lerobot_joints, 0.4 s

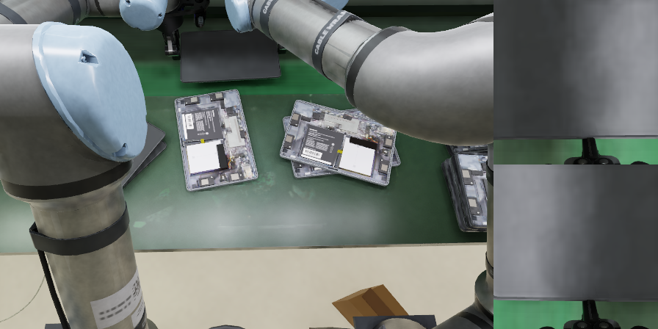R joints -65 -132 -72 -66 90 -69, 729 -117 45, 0 -1 -100, 100 6 -1, 0. L joints -91 -129 -78 -62 91 85, 713 161 43, 0 1 -100, -100 -6 0, 0. Camera 80 -4 747, 41 -2 -91, -2 -100 1
{"right_j1.pos": -65.2, "right_j2.pos": -132.5, "right_j3.pos": -72.0, "right_j4.pos": -66.1, "right_j5.pos": 89.6, "right_j6.pos": -68.7, "right_grip.pos": 0, "left_j1.pos": -90.9, "left_j2.pos": -129.3, "left_j3.pos": -78.4, "left_j4.pos": -62.4, "left_j5.pos": 90.5, "left_j6.pos": 85.3, "left_grip.pos": 0}

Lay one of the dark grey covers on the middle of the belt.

{"right_j1.pos": -66.6, "right_j2.pos": -133.2, "right_j3.pos": -71.2, "right_j4.pos": -65.6, "right_j5.pos": 90.0, "right_j6.pos": -68.2, "right_grip.pos": 0, "left_j1.pos": -92.1, "left_j2.pos": -132.0, "left_j3.pos": -74.1, "left_j4.pos": -63.8, "left_j5.pos": 90.0, "left_j6.pos": 86.2, "left_grip.pos": 0}
